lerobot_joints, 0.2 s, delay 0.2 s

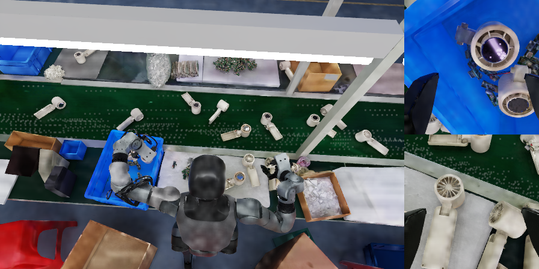R joints -9 -47 -47 -40 8 79 77, 241 -267 159, 72 34 -61, 43 -90 0, 82. L joints -79 100 -70 21 -4 -45 -68, 263 318 121, 21 -7 -98, -79 57 -21, 73. Camera -189 15 1108, 50 3 -87, 10 -100 2
{"right_j1.pos": -8.8, "right_j2.pos": -47.2, "right_j3.pos": -46.8, "right_j4.pos": -40.3, "right_j5.pos": 7.7, "right_j6.pos": 79.3, "right_j7.pos": 76.5, "right_grip.pos": 100, "left_j1.pos": -78.9, "left_j2.pos": 100.0, "left_j3.pos": -70.4, "left_j4.pos": 20.8, "left_j5.pos": -3.5, "left_j6.pos": -45.4, "left_j7.pos": -68.2, "left_grip.pos": 90}

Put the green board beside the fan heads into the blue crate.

{"right_j1.pos": -8.8, "right_j2.pos": -47.2, "right_j3.pos": -46.8, "right_j4.pos": -40.3, "right_j5.pos": 7.7, "right_j6.pos": 79.3, "right_j7.pos": 76.5, "right_grip.pos": 100, "left_j1.pos": -85.4, "left_j2.pos": 107.0, "left_j3.pos": -64.9, "left_j4.pos": -15.8, "left_j5.pos": -21.1, "left_j6.pos": -6.0, "left_j7.pos": -72.9, "left_grip.pos": 68}
